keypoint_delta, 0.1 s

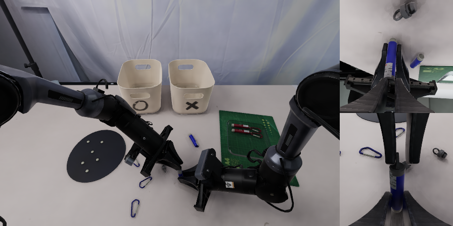R 42 469 230, -81 50 31, 36 1 93, 12. L 18 417 243, 71 65 -29, 34 4 94, 9. Camera 493, 0 68 74, 100 0 0

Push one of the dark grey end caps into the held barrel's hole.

R497498500507504508497504485 L496495500497502494500502502
